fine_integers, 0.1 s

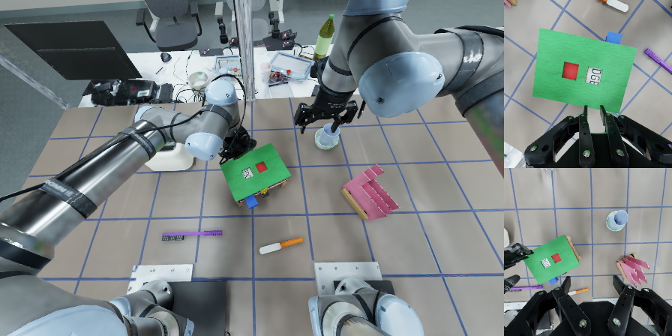R 498 -215 373, -1 -1 -100, -1 -100 1, 87. L 526 51 198, 0 0 -100, -61 80 0, 29. Camera 181 -34 810, 42 3 -91, -2 -100 -5
49775,-21537,37290,31325,-151,-122,8747,52585,5075,19773,-10046,29752,-65,2913

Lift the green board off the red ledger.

49777,-21537,37294,31324,-151,-121,8756,48029,-1668,18872,-6691,30681,-69,2922
